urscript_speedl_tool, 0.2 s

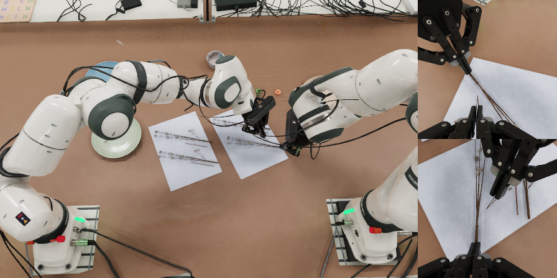R 281 1122 520, -43 90 6, 16 0 99, 3. L 201 1106 565, 44 80 -40, -73 6 -68, 6. Camera 1154, -1 90 44, 100 1 0

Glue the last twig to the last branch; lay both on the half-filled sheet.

speedl(in_tool([-0.012, -0.003, 0.025, 0.00, 0.02, 0.02]), a=5) # right
rq_move(255) # right
speedl(in_tool([-0.015, 0.005, 0.026, -0.04, 0.01, -0.01]), a=5) # left
rq_move(255) # left
